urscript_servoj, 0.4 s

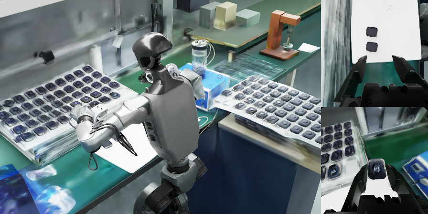R joints -34 -39 -3 -30 95 52 -75, 336 -197 173, 82 -19 -54, -27 -96 -6, 40. L joints -19 78 -9 -28 -22 34 -70, 206 157 104, 3 -54 -84, -100 -7 1, 59. Camera -911 885 1084, 61 -58 -54, -69 -72 0
servoj([-0.5861, -0.6726, -0.0469, -0.5184, 1.6561, 0.9145, -1.3014]) # right
rq_move(130) # right
servoj([-0.3320, 1.3540, -0.1487, -0.4877, -0.3874, 0.5978, -1.2202]) # left
rq_move(71) # left

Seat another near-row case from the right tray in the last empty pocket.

servoj([-0.9402, -0.5650, 0.2338, -0.1676, 1.5173, 1.0092, -1.0926]) # right
rq_move(168) # right
rq_move(68) # left
